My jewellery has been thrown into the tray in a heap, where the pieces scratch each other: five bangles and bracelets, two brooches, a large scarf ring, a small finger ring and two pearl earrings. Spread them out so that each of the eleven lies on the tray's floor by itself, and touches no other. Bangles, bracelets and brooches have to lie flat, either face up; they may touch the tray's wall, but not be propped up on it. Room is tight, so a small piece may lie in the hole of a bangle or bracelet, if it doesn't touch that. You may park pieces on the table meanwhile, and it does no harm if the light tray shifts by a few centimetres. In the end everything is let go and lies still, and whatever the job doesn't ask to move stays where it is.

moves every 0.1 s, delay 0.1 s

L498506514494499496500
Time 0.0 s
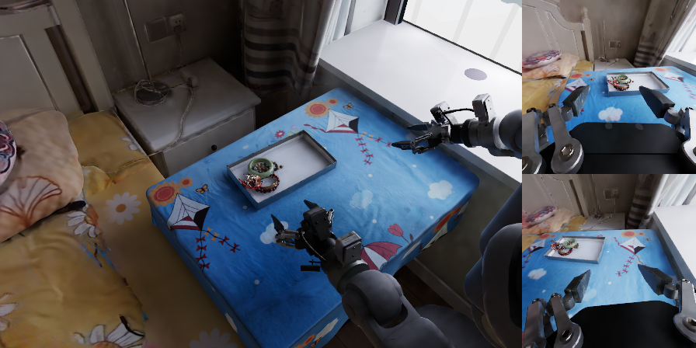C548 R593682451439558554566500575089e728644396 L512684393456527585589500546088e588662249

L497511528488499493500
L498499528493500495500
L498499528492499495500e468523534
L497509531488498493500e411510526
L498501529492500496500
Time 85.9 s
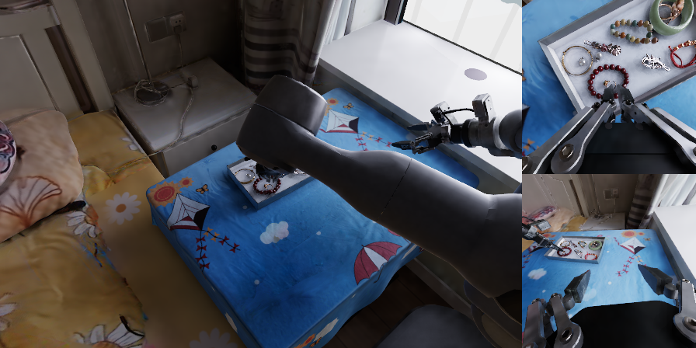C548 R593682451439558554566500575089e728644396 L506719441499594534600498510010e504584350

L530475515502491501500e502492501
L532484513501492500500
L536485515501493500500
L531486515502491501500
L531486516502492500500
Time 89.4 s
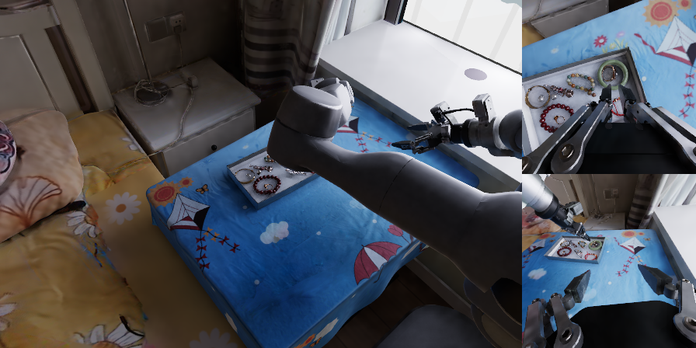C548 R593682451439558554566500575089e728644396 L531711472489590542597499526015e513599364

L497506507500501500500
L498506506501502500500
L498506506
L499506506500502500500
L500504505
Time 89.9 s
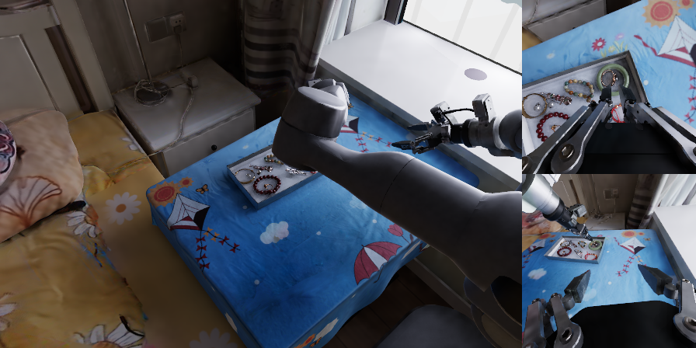C548 R593682451439558554566500575089e728644396 L531713475491590543597499523015e515601366

L498503501
L500503500e499505499
L501503500e499505499
hold
hold
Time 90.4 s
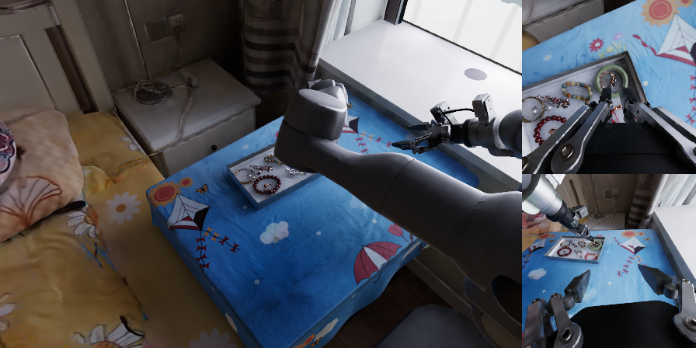C548 R593682451439558554566500575089e728644396 L531714476491590543598499521015e516603367

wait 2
L499502502
L499503504
L499505505
L500506504
L499507503
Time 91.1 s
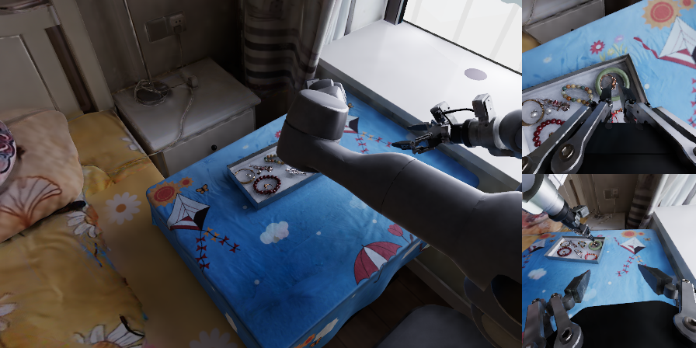C548 R593682451439558554566500575089e728644396 L530715478491590544598499522015e517604367

L499507503
L500508503
L500508502
L500508501
L500508500
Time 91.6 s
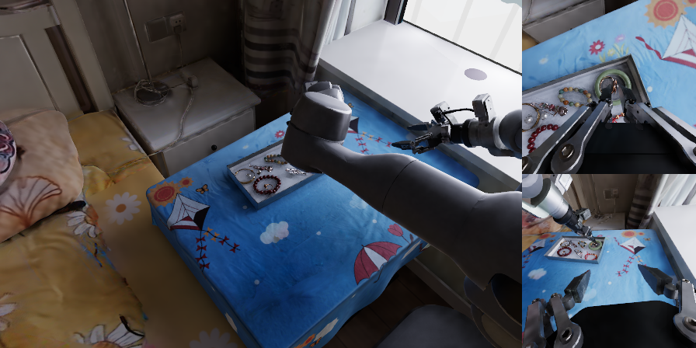C548 R593682451439558554566500575089e728644396 L529718480491590543598499522015e519606369

L500509500
L501509500
L501506500
L501502500
hold
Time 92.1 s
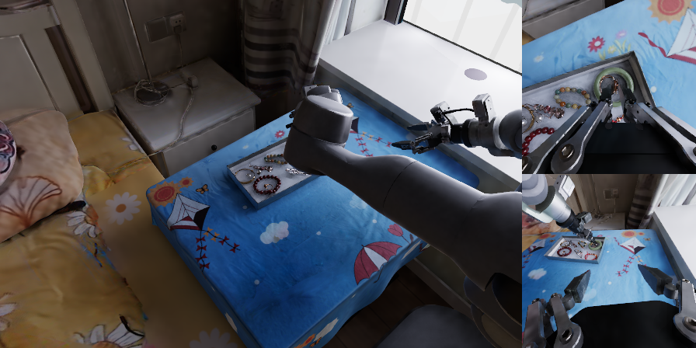C548 R593682451439558554566500575089e728644396 L529721480491590543598499522015e520608370

hold
L501501500500500500484
L501501500500500500484
L501501499500500500490
L500500500500500500495
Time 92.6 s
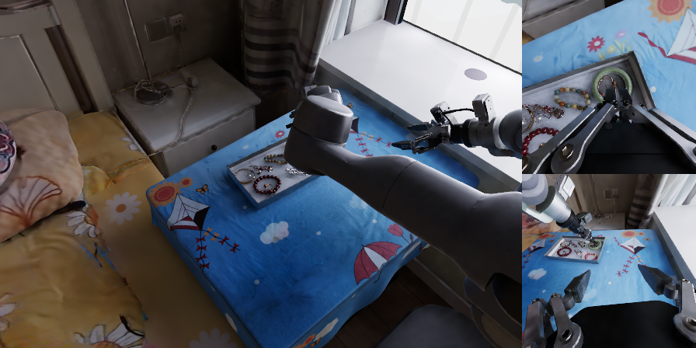C548 R593682451439558554566500575089e728644396 L529721480491590543598499522005e520608370

L500500500500500500495
L500500499500500500495
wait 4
L503500500
L506500500
L509500501
L509500501
L507500501
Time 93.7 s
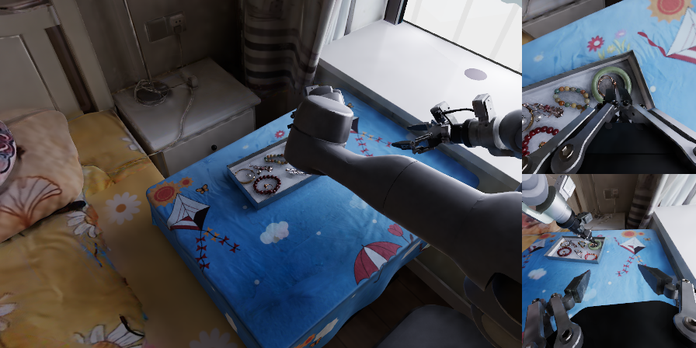C548 R593682451439558554566500575089e728644396 L530721480490590543598500522005e520608370

L503500501
L502500501
L502500501
L502500501
hold
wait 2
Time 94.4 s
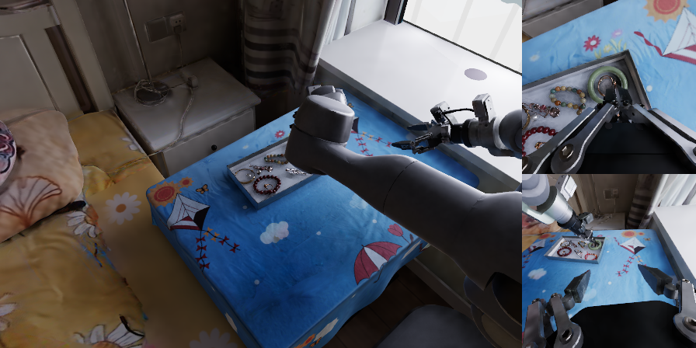C548 R593682451439558554566500575089e728644396 L532721480491590543598500522005e520608370

hold
L500500500500500500514
L500500500500500500512
L500500500500500500510
hold
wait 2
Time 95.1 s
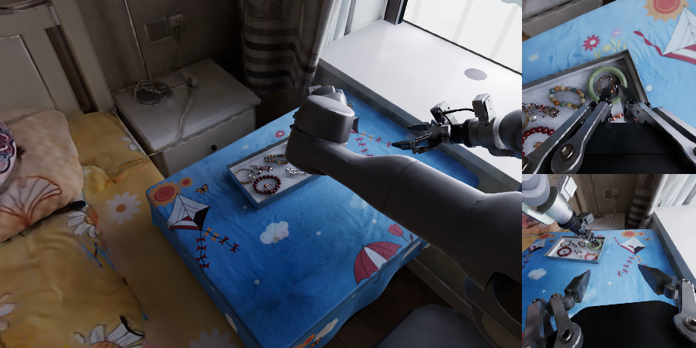C548 R593682451439558554566500575089e728644396 L532721480491590543598499522015e520608370

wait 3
L500491498
L500483497
L501473493
L503468488
L507468477499498500500
L510471468497495500500
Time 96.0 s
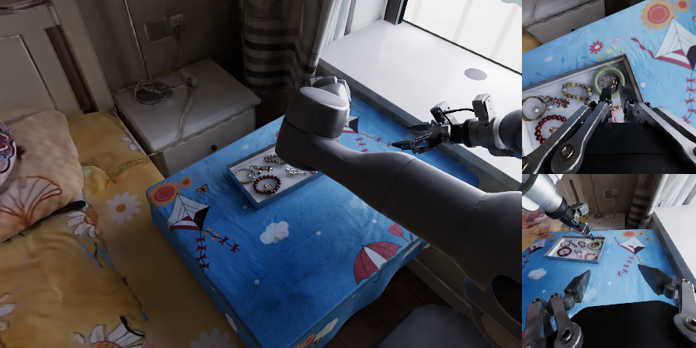C548 R593682451439558554566500575089e728644396 L532711476490590543597500524016e516602366

L512481472497496499500e485492483
L510488481e490497488
L506495486499499499500
L504497488
L502496491499499500500
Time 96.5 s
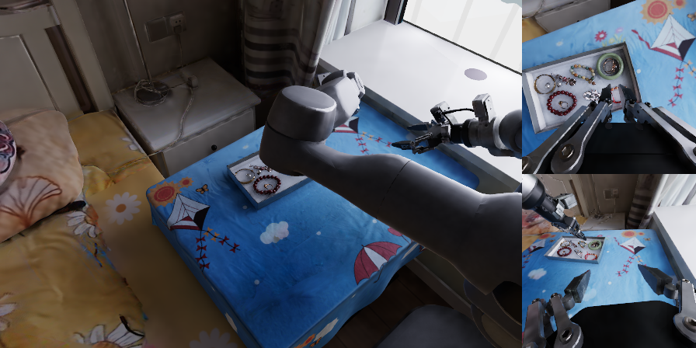C548 R593682451439558554566500575089e728644396 L535704465489591539596500529016e509597360

L501496492
L501495494500498500500
L501496493
L502496493499499500500
L501498495
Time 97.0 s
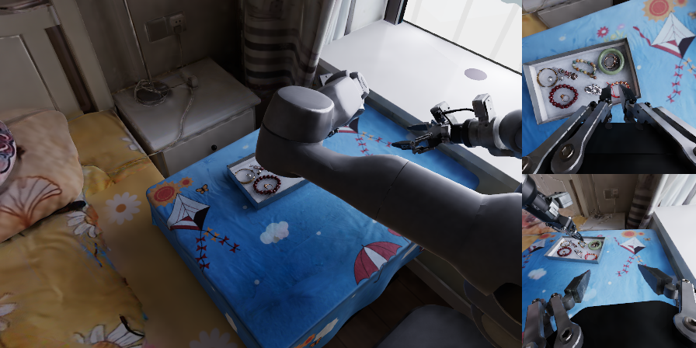C548 R593682451439558554566500575089e728644396 L536702461488592538595500532016e508596358

L500498499
hold
hold
hold
hold
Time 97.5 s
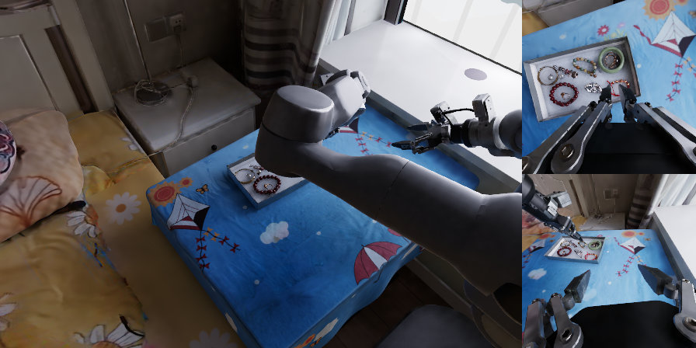C548 R593682451439558554566500575089e728644396 L536702461488592537595500532016e508595358

hold
hold
hold
hold
hold
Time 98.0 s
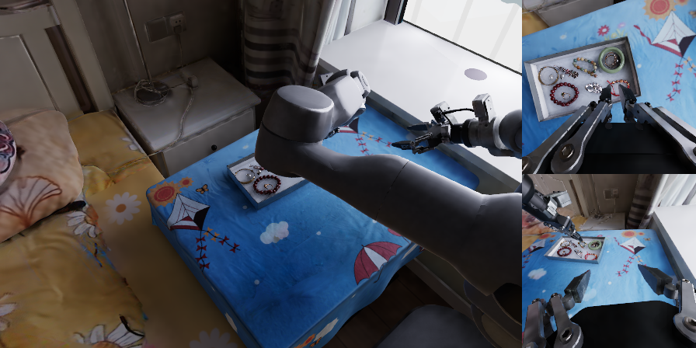C548 R593682451439558554566500575089e728644396 L536702461488592537595500532016e508595358

hold
hold
hold
hold
hold
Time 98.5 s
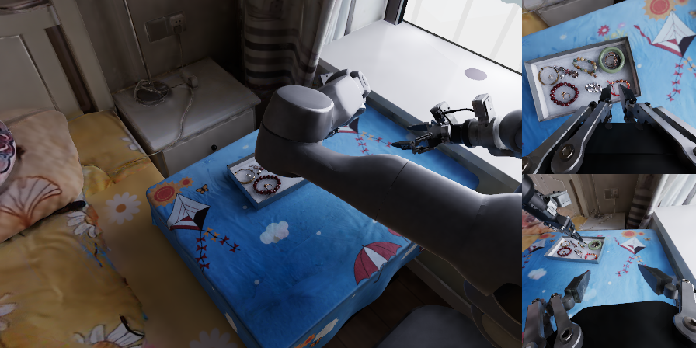C548 R593682451439558554566500575089e728644396 L536702461488592537595500532016e508595358

done
